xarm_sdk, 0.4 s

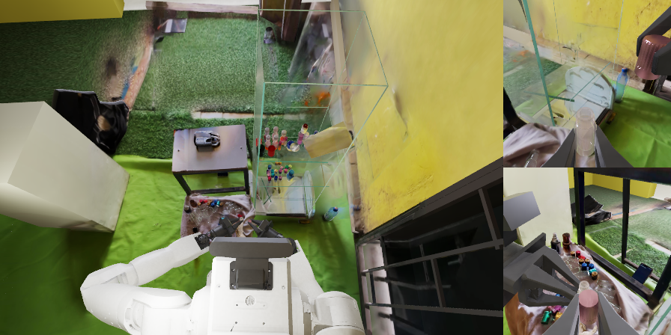R 367 16 213, 56 80 -21, 82 -57 0, 14. L 388 68 153, 55 -80 -23, -82 -57 0, 14. Camera 56 -8 1524, 41 2 -91, 2 -100 -1
right.set_servo_cartesian([366.8, 16.1, 212.8, -179.1, -77.9, 54.1])
right.set_gripper_position(134)
left.set_servo_cartesian([388.5, 68.2, 152.6, 178.8, -76.5, -54.0])
left.set_gripper_position(136)

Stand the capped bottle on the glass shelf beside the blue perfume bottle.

right.set_servo_cartesian([368.4, 16.5, 214.0, -180.6, -77.9, 55.7])
right.set_gripper_position(0)
left.set_servo_cartesian([391.1, 68.5, 154.9, 178.6, -76.6, -53.6])
left.set_gripper_position(0)
